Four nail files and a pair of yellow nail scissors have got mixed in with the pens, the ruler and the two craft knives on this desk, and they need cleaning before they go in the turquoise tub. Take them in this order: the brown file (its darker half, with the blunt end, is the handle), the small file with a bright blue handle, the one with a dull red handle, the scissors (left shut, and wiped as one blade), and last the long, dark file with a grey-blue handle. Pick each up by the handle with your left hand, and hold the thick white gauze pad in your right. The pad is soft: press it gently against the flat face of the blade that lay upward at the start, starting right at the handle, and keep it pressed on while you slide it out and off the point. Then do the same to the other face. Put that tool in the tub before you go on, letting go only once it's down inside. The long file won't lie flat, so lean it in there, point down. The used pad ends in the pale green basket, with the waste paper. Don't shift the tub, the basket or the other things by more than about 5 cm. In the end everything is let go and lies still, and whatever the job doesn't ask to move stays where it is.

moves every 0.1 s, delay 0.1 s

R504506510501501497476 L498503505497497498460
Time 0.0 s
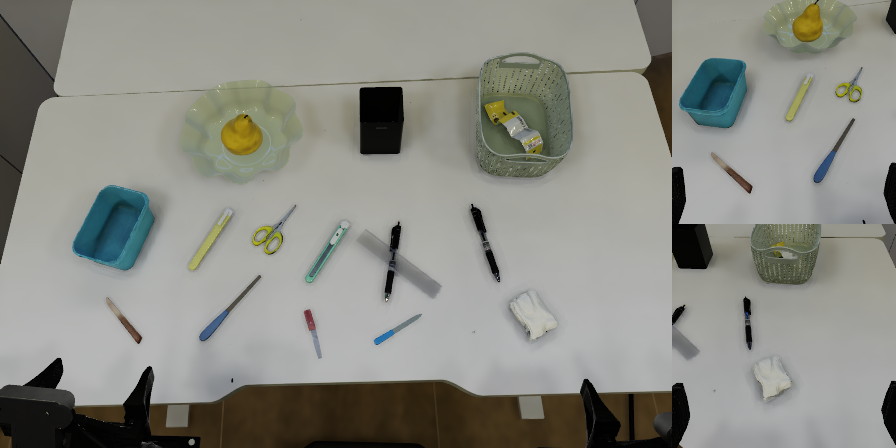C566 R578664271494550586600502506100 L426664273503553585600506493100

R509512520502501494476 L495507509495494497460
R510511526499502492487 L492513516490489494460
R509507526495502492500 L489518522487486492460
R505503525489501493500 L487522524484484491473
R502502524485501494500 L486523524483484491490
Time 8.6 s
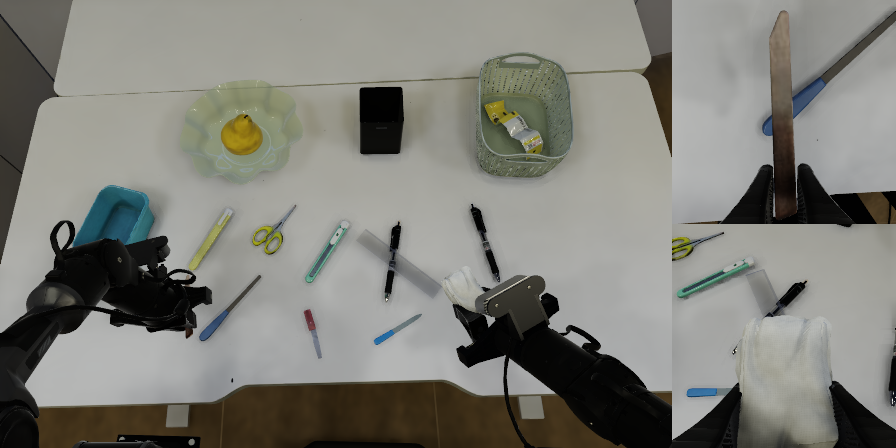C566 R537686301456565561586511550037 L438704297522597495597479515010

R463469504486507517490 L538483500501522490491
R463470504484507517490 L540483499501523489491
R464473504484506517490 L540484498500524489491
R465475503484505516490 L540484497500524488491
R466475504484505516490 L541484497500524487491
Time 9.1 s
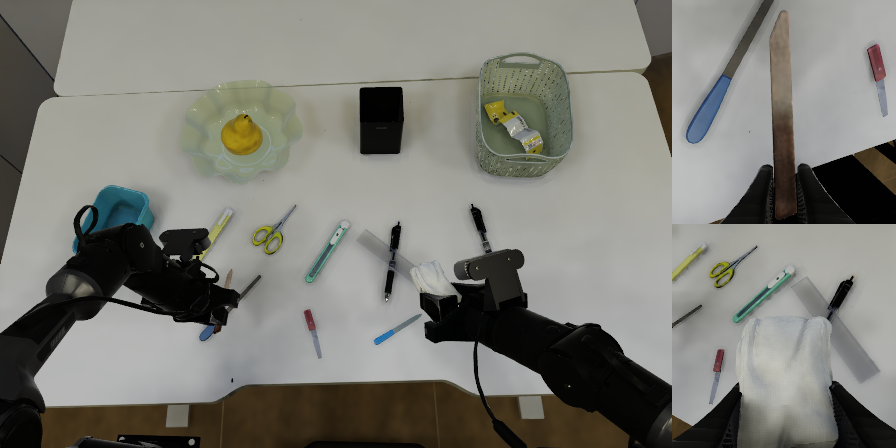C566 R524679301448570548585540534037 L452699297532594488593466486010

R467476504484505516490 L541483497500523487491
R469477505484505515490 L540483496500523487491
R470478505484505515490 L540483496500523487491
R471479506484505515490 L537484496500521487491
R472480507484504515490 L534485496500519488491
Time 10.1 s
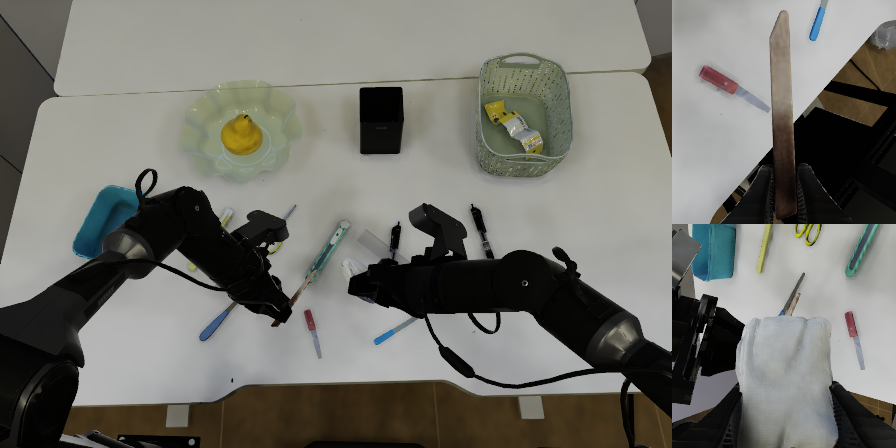C566 R500671301425564515564576492037 L474692297545584470568446451010

R479485506486502512490 L504494496500503497491
R483487506490502510490 L504494496500503498491
R486488507492502508490 L504495496500502498491
R488489507494502507490 L504495497
R490489507495502507490 L502496498
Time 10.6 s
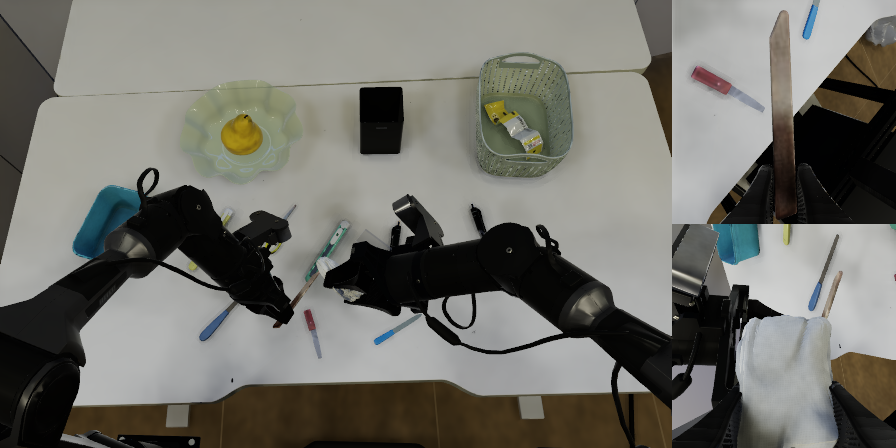C566 R493669301417556504554581475037 L475692296546583469567445450010

R491490507496502506490 L501497499
R491490507496501506490 L501497500
R491490507496501505490
R493491506498501504490
R496491506500502503490
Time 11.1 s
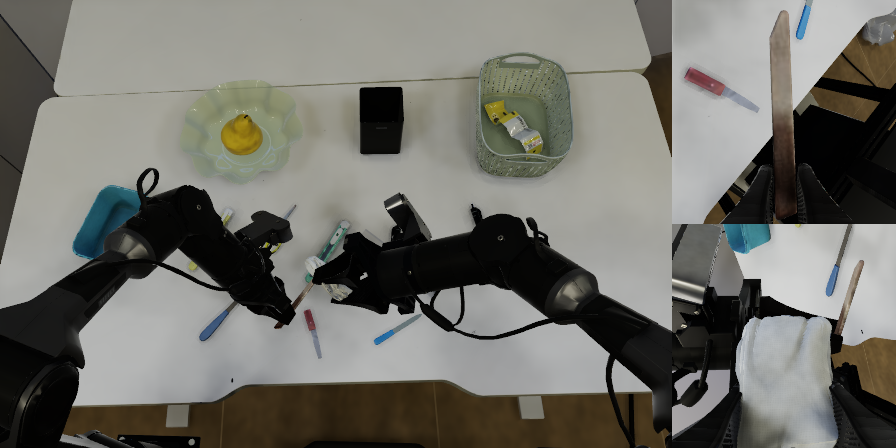C566 R490669301414551500548581468037 L475691296546583469566445449010

R498492506502502502490
R499492506502501501490
R500493506
R500493506
R500495505
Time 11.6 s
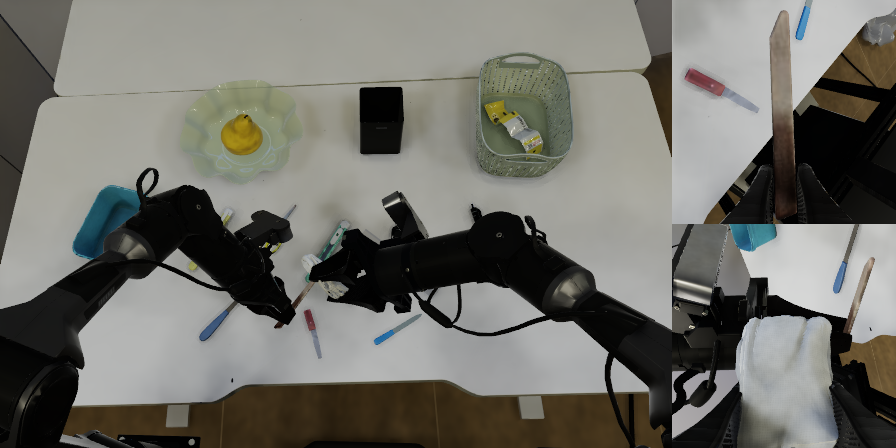C566 R489667302413549500546582467037 L475691296546583469566445449010

R501497503
R501499502
R501499502
hold
hold
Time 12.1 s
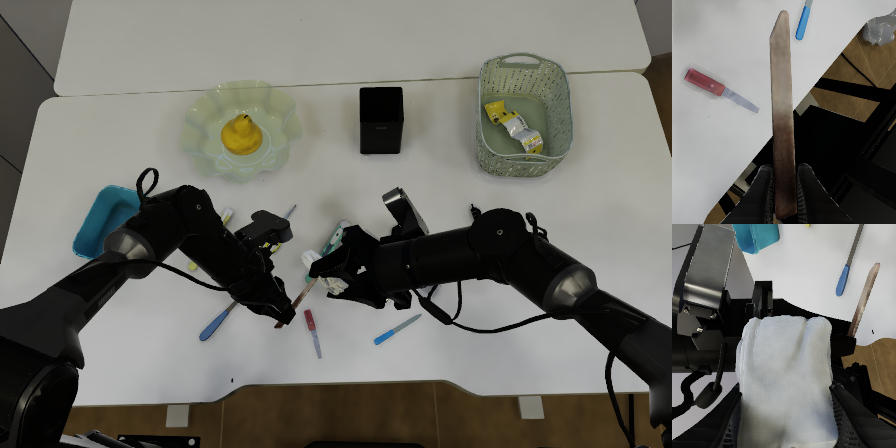C566 R489667302413550501547582468037 L475691296546583469566445449010

hold
hold
R493512504499495503490
R487524508497490505490
R486526507496488506490
R486523499495487505490
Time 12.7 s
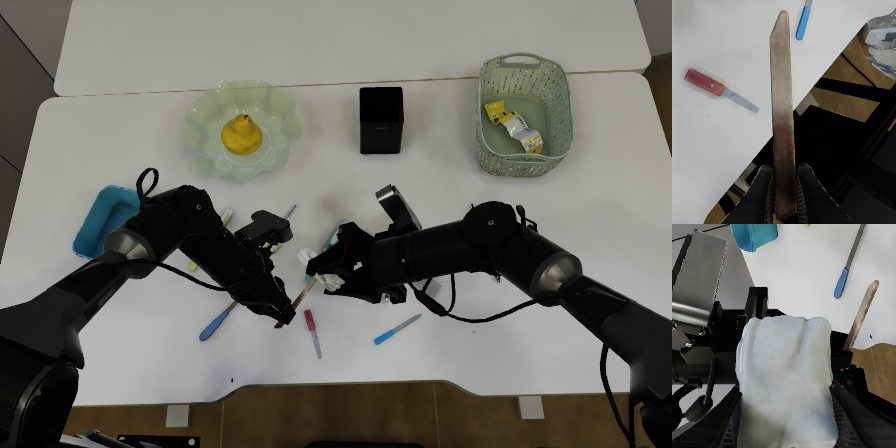C566 R487673305412548494547583469037 L475691296546583469566445449010

R485518491495487505490
R484518486495486505490
R484519484494485505490
R489517485494487505490
R493515485495488504490
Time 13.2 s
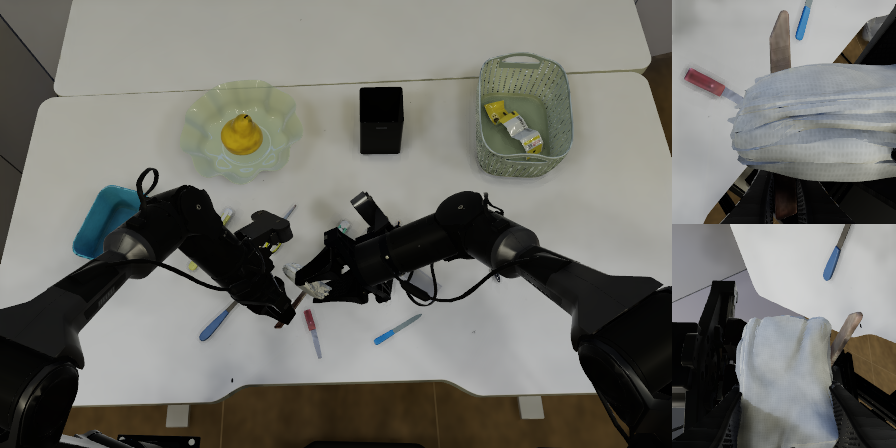C566 R482682303413543476548583472037 L475691296546583469566445449010

R496508488497492503490
R497503491498495502490
R498502492498497502490
R498502493498497501490
R498502493498497501490
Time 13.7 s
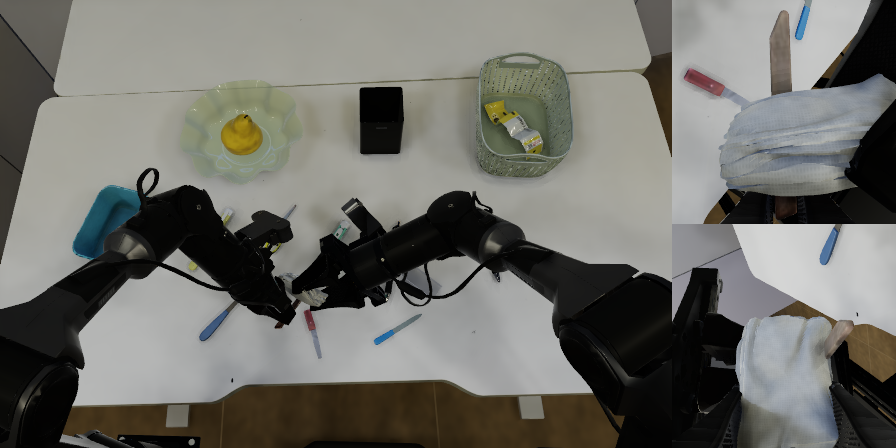C566 R482683302413541471548584473037 L476691296546583469566445449010

R498502493498498501490
R499502494
R499502495
R500502496
R500502497
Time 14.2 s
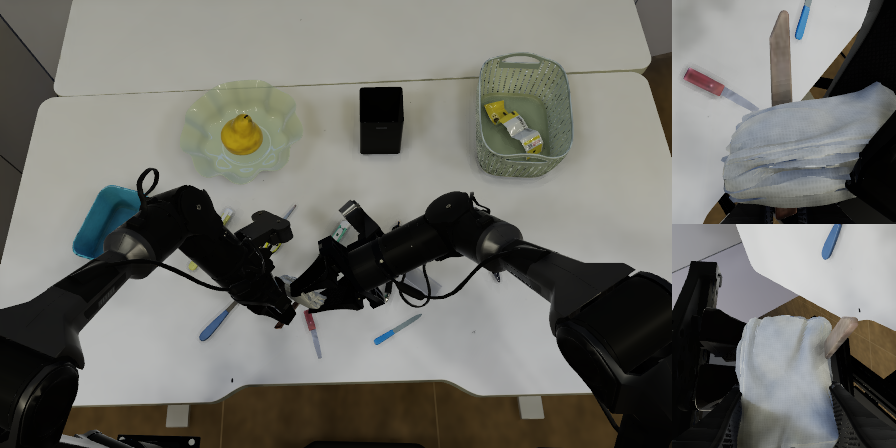C566 R481683301413539470547584473037 L476691296546583469566445449010

R503503501
R505503506499502499490
R508504512499504499490
R511504517499505499490
R514504522499507499490
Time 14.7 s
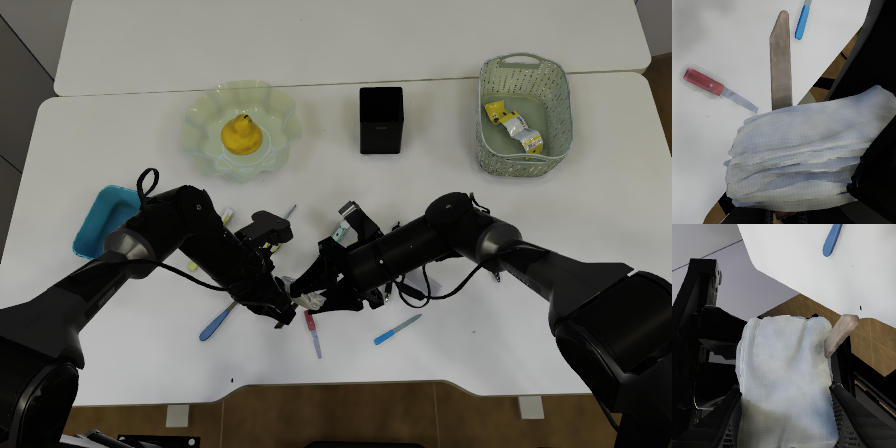C566 R482683301413538470547584472037 L476691296546583469566444449010

R516504524499508499490
R516504524500508499490
R516504524500508499490
R517504524500507499490
R517503523500507498490
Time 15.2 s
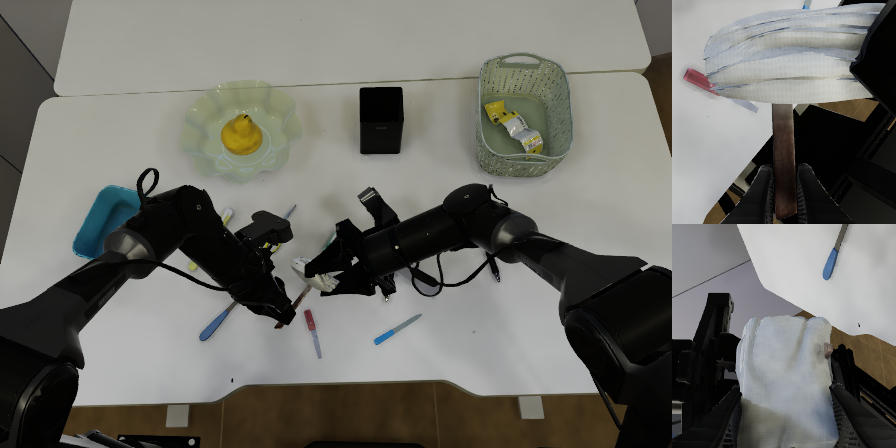C566 R486683308410538476544584468037 L476691296546583469566444449010

R519507521500507498490
R521511518501508498490
R523523507501505498490
R522533497501503498490
R517529495
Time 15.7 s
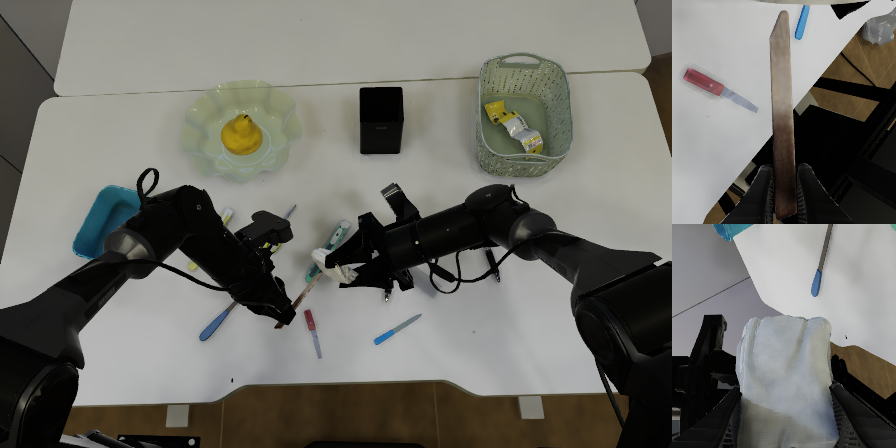C566 R494689310410539480543583465037 L476691296546583469566444449010

R503520487502498500490
R493511482502495500490
R491506486502496500490
R488502485502496500490
R487499487501496500490
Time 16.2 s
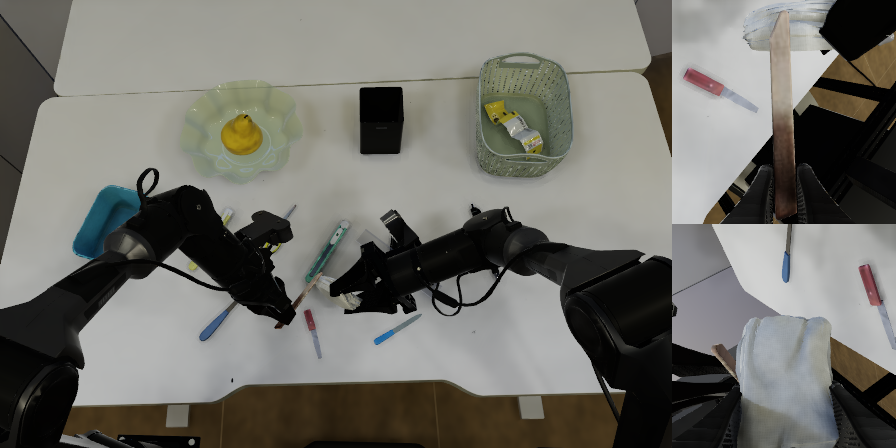C566 R493695303411538474545583468037 L476691296546583469566444449010

R487498488501496500490
R489498491501497499490
R491498496
R489491499501499500490
R487485501502499500490
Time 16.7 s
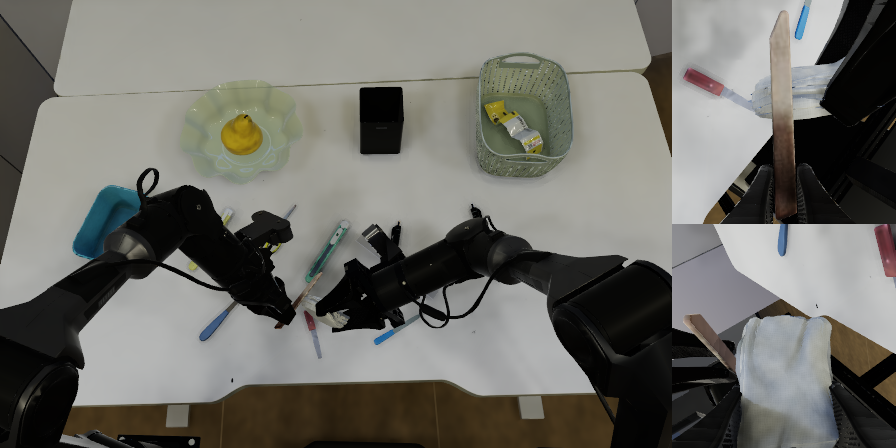C566 R488694296413538468547583471037 L476691296546583469566444449010

R489486504
R494489505
R498492506503501500490
R499493506504501500490
R499493506504501500490
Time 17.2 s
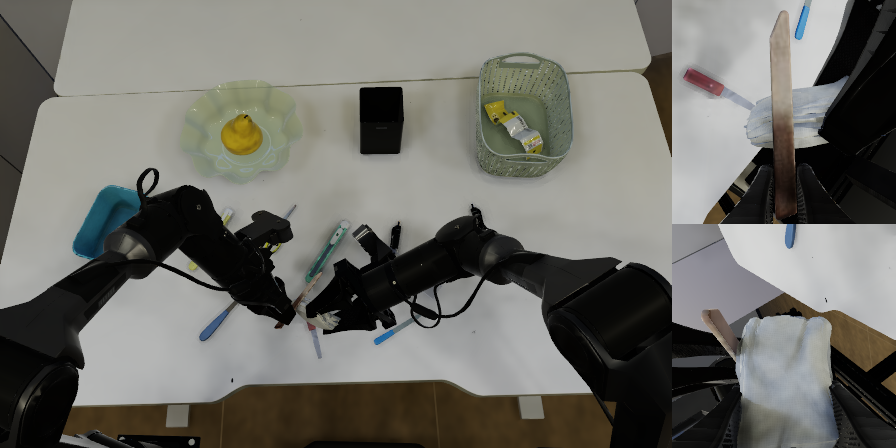C566 R486693296413538467548583470037 L476691296546583469566444449010

R499493506504501500490
R499495505
R500497504
R500498503
R500498502
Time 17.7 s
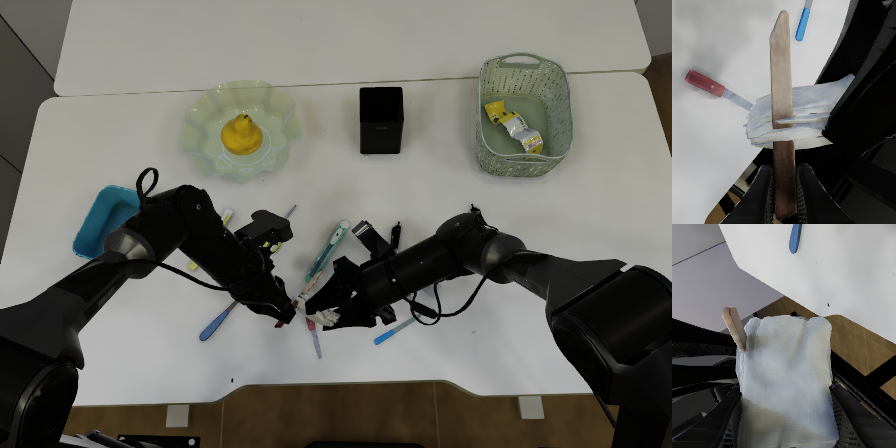C566 R486691297414539469548583472037 L476691296546583470566445449010

R500498502
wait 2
R501499504
R503498508500502500490
R507498512500504501490
R510498517500506501490
R512498520500506501490
R512498520500506501490
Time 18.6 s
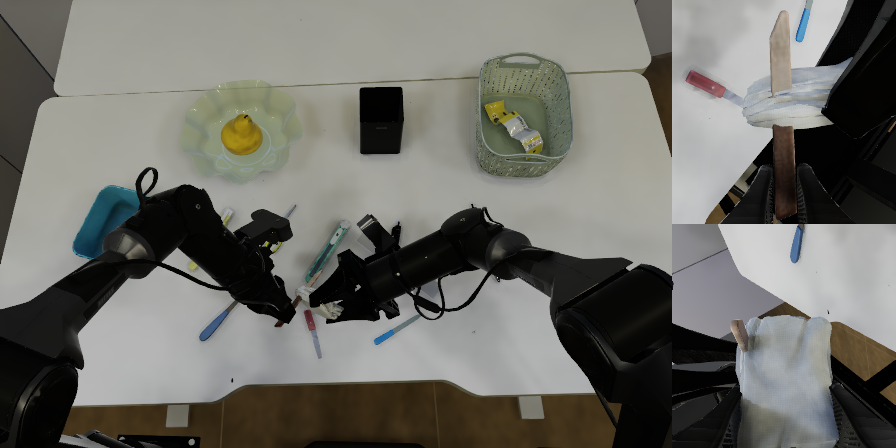C566 R488691301413540472547583471037 L476690297547583470566445449010

R513498520500506501490
R513498520500506501490 L499501498
R513497519500506501490
R513497519500506501490
R509497513500505501490 L487502504501498502491
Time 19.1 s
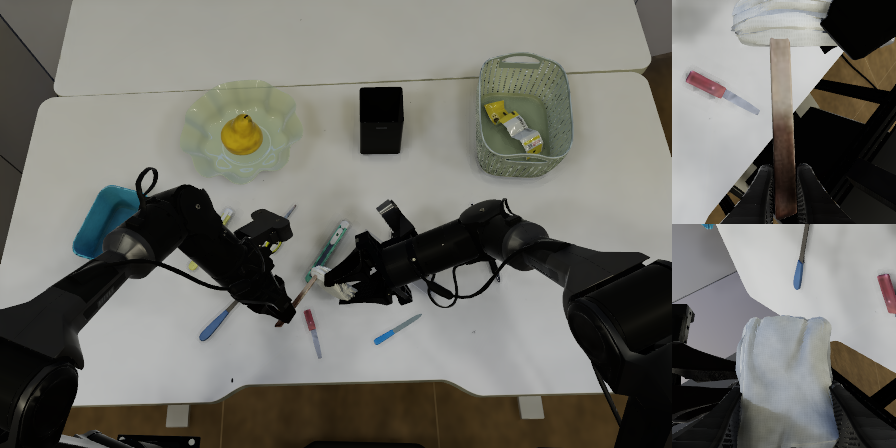C566 R493691308411540479544583467037 L476690297547583470566445449010

R505498507 L475502509502495504491
R507495505501503499490 L464503514504493506491
R511492506501504498490 L458503516505493508491
R515490508501506497490 L456503517505493509491
R513497504500505497490 L469502512504495506491
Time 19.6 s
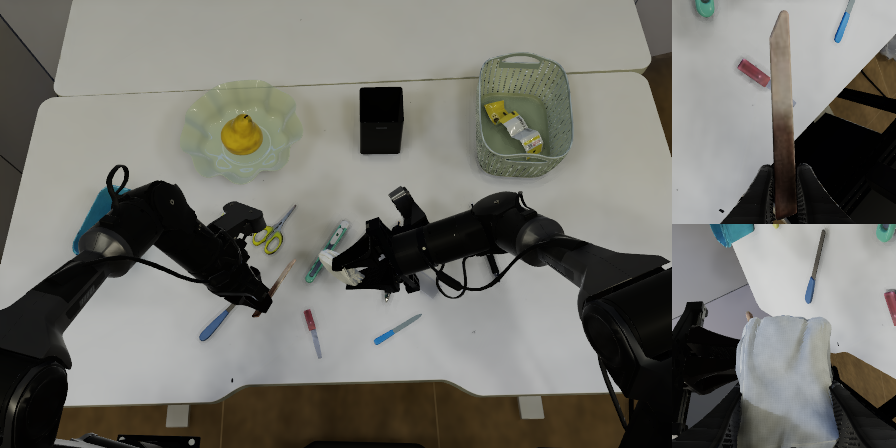C566 R495686312409540486542585468037 L463691302543587477574451454010

R517496505501506496490 L469502512504495506491
R521493506502507495490 L465501515505494507491
R525488509502509494490 L458502518505493508491
R519494506501507495490 L468501515505496507491
R519494506501508495490 L468500517505496507491
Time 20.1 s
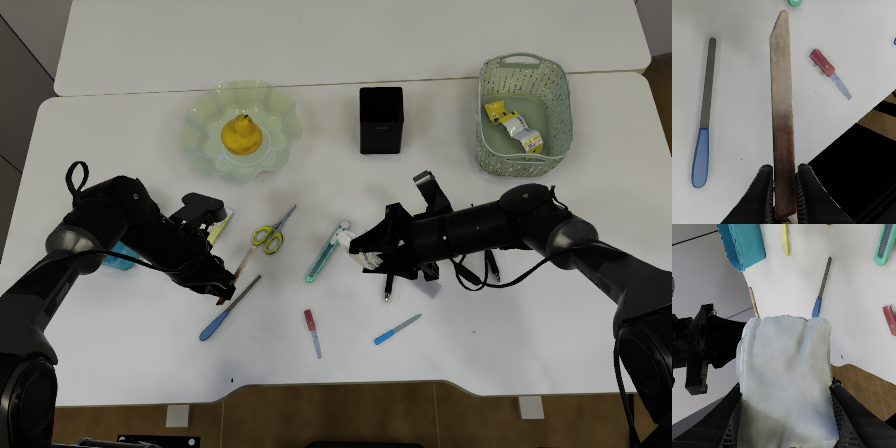C566 R502679316410544496543585469037 L450693306537591484582459460010

R522493507502509495490 L465500520505496508491
R525489509503510494490 L458501523506495509491
R519494507501507495490 L468502518504496507491
R519496506501508495490 L467503517504497508491
R520495507502508496490 L463503519504497508491
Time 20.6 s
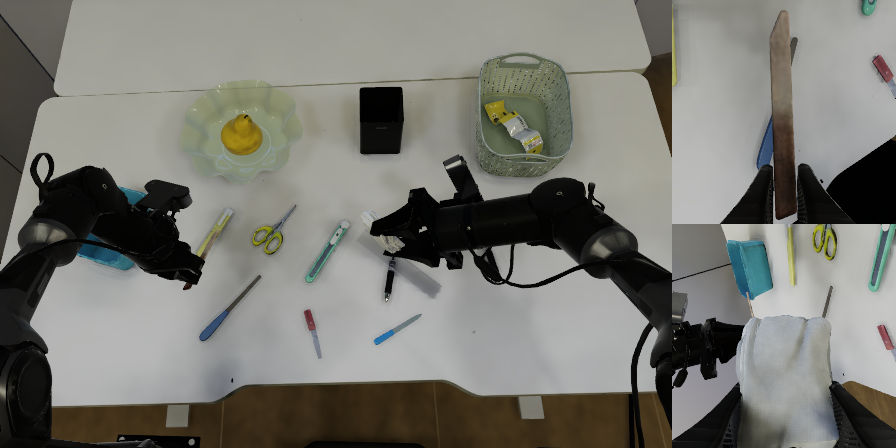C566 R509673319413548508544584469037 L438693312530595490587468464010

R523491509503510496490 L457503522504496510491
R517496507502508496490 L467502518503497508491
R515498505501507496490 L466502518503498508491
R515499505501506497490 L462502519503497509491
R517498506501507497490 L456503522504497510491
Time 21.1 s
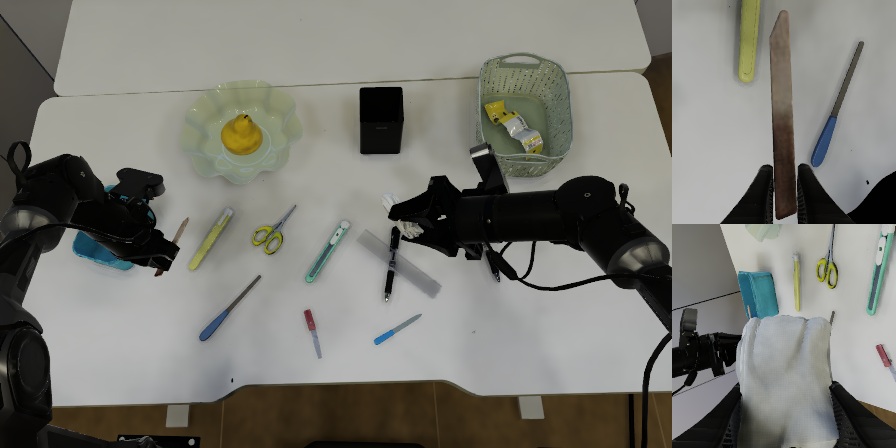C566 R515667323416550520544585471037 L425694318521597493592478467010

R513501504500506497490 L466502517503498508491
R511503503499505497490 L466502517503498508491
R510504502499504498490 L461502519503499509491
R510503503499504498490 L456502522503499510491
R508505502499503498490 L465502517502499508491
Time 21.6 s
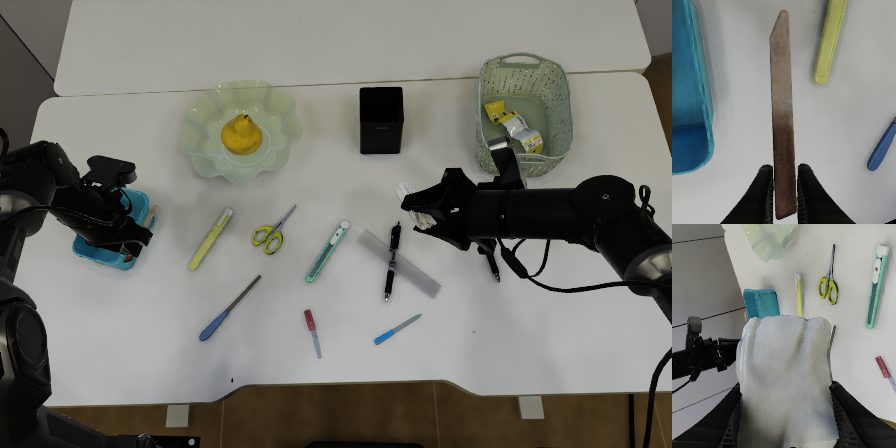C566 R519664324418551526543585470037 L411695324512599495595487471010

R506507501499503498490 L466504517502499508491
R505508501 L463507518502499509491
R504508500 L465507517502500509491
R503508500 L470517515502500508491
R503508499 L476525513501500506491
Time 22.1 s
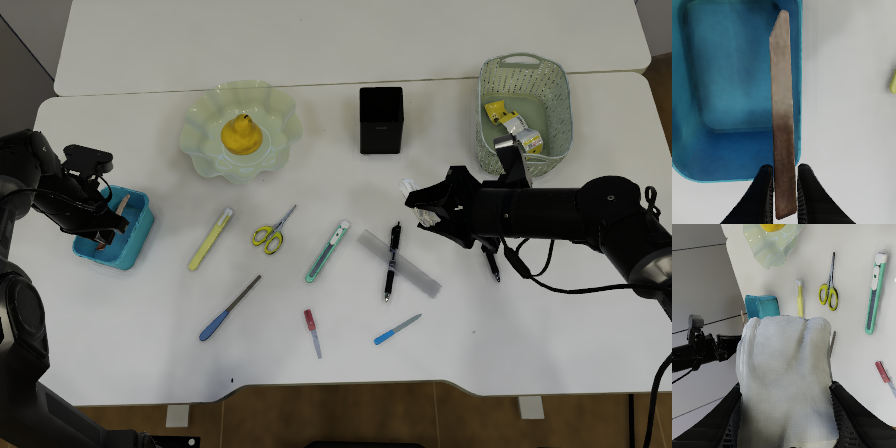C566 R519664325419551528543585470037 L400698329503600496596496472010

R503507500 L483534511501500505491
R502505500 L489535508501500504491
R501503500 L493526505
R500502500 L494523503500500502491
L495521503
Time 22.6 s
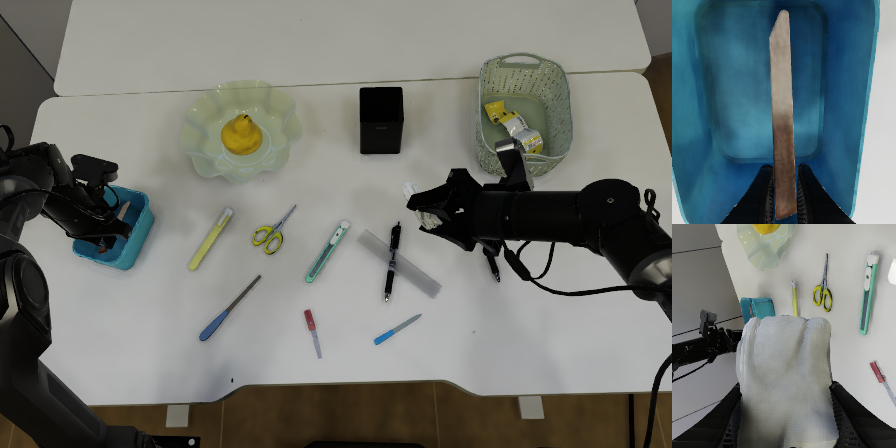C566 R520665324419552528544584469037 L397710332500600496596499472010

L495521503
L495518502
L496514502
L496512502500500502491
L496511502
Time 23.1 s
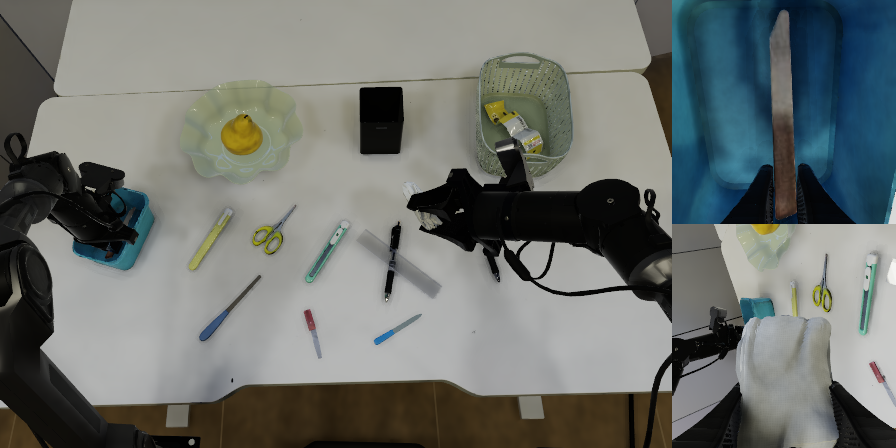C566 R520665324419552528544584469037 L397716332500600495596499473010

L496511502
L497511502
L497511502
L497508501
L498505501
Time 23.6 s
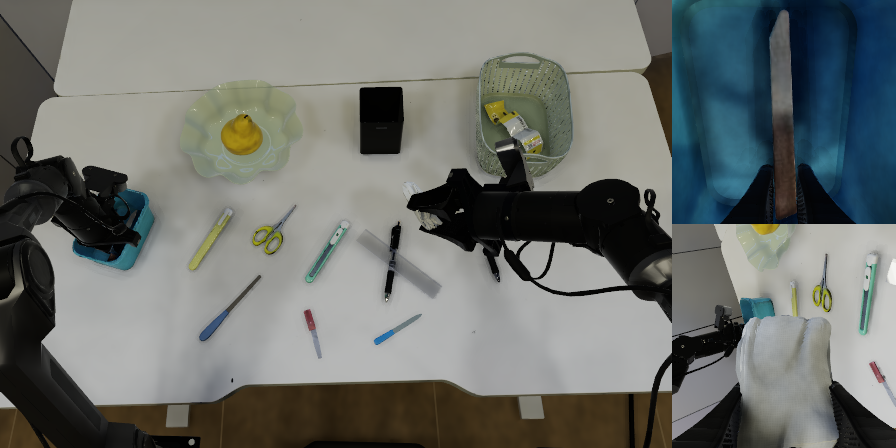C566 R520665324419552528544584469037 L396719332500600495596499473010

L498503501
L498502501
L498502501
L498502501
L498502501
L499502501
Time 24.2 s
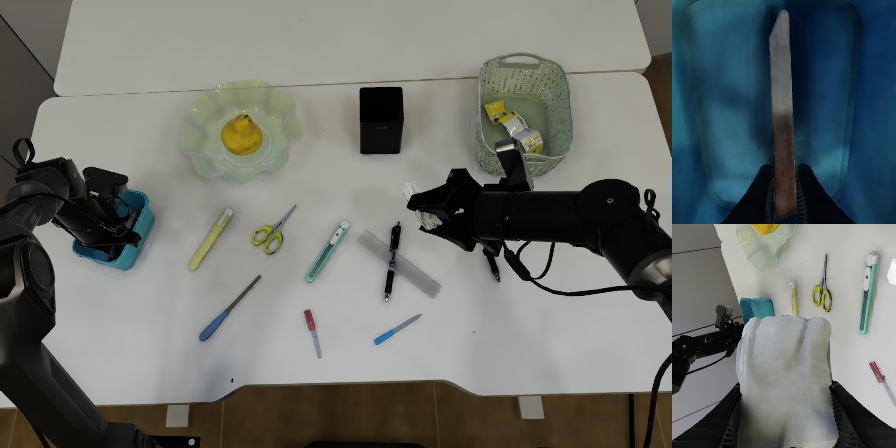C566 R520665324419552528544584469037 L396720332499600495596500473010

hold
hold
hold
hold
L500500500499500500514
L500500500499500500510
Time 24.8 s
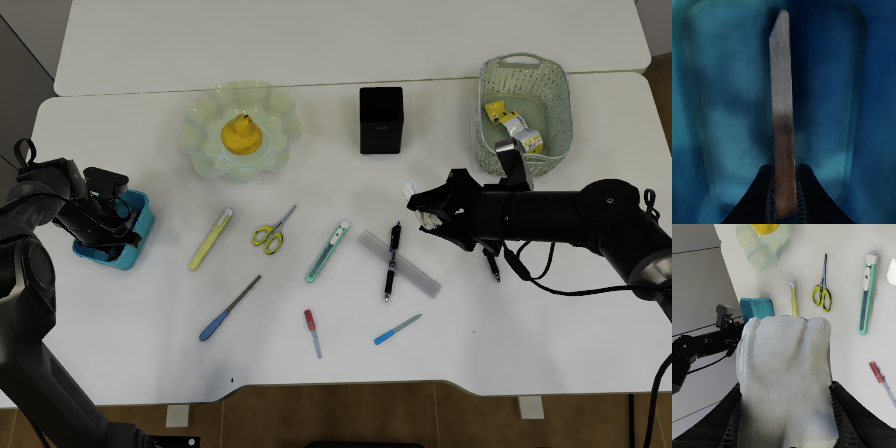C566 R520665324419552528544584469037 L396720333498600495596500473012

L500499500499500500507
L500498501
L499485502501500500500
L499471502502500500500
L500450501503500499500
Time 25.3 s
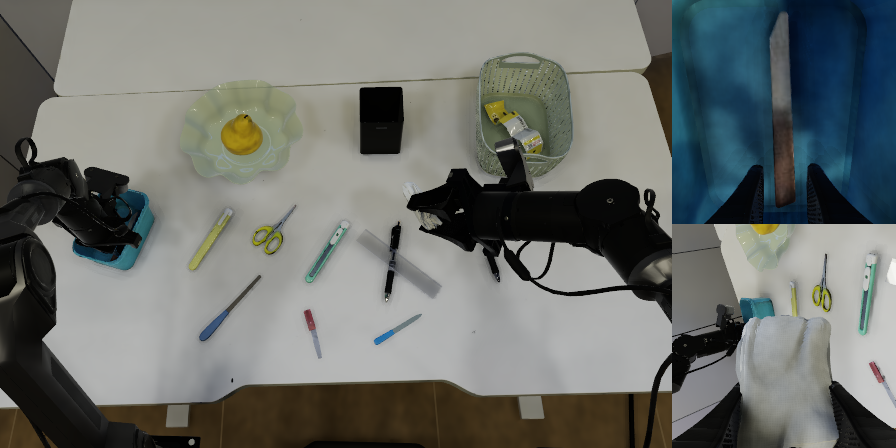C566 R520665324419552528544584469037 L396718333498600495596500473020

L501435500504501499500
L518439494504503499500
L536450487503504498500
L546472484501505498506
L548489482500506498506
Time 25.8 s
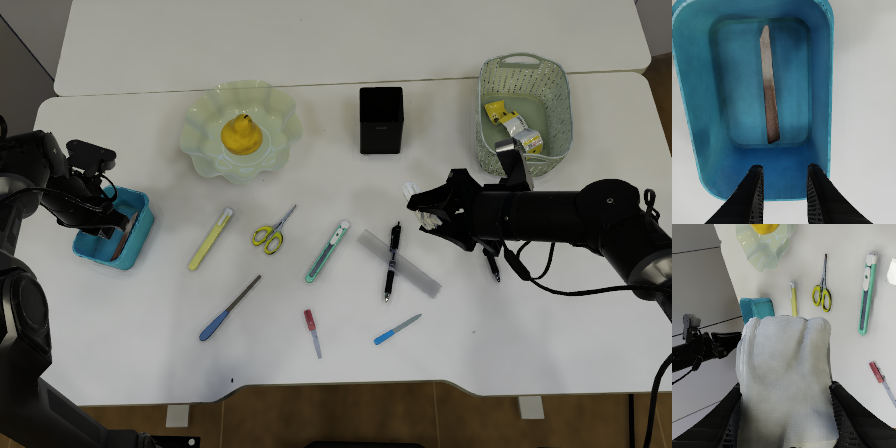C566 R520665324419552528544584469037 L403697331497600501595503468022

L546498482499505498500
L533499487500503498500
L532499489501504498500
L535500489502505499500
L542500487502507499500
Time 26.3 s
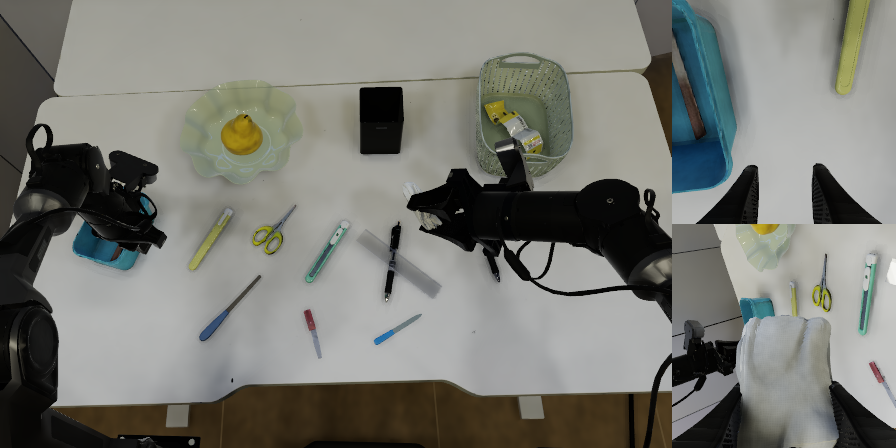C566 R520665324419552528544584469037 L419697325498600499592501460025

L532500490502505499500
L531500490502505499500
L534500490503506499500
L541501488503508499500
L530500491503506499500
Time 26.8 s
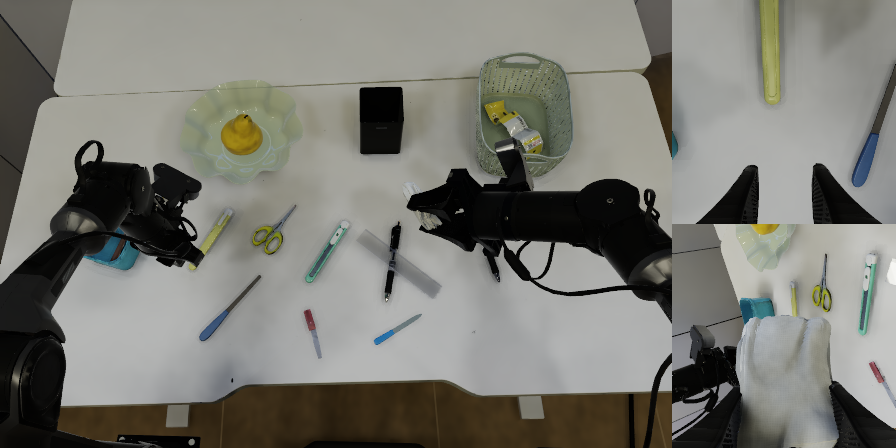C566 R520665324419552528544584469037 L434697320499600501587501450025

L530501490502507499500
L533501489502508499500
L539502487503509498500
L529501490503506498500
L530501490503507498500
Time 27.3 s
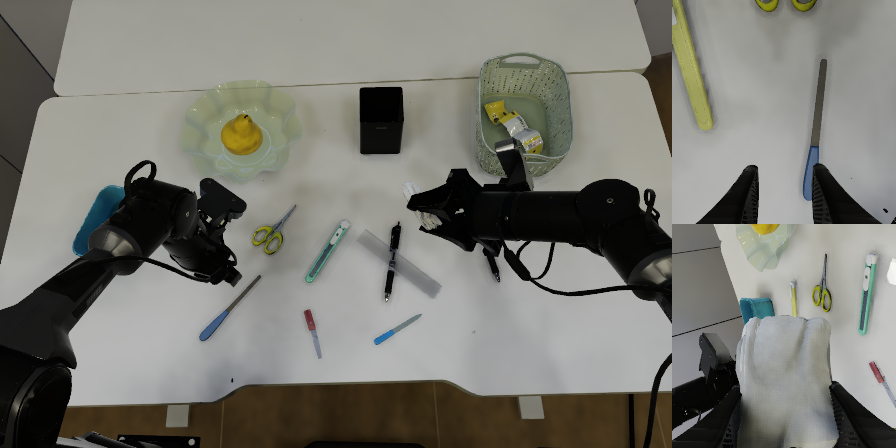C566 R520665324419552528544584469037 L447698315501600503580501441025

L533502489502508498500
L539503487502509498500
L529502490502507499500
L530503490502506499500
L533505489502507498500
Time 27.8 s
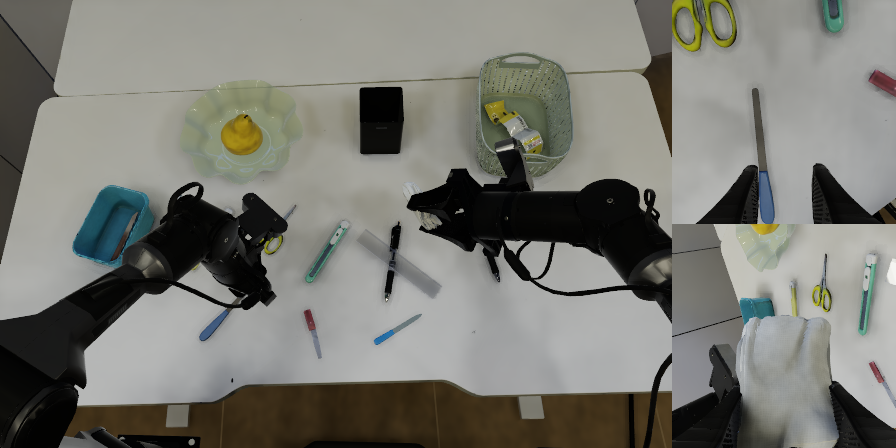C566 R520665324419552528544584469037 L461699311503600506573502432025

L539506487502508498500
L528506490501506499500
L529506490501506499500
L533505490501506498500
L540505489502507497500
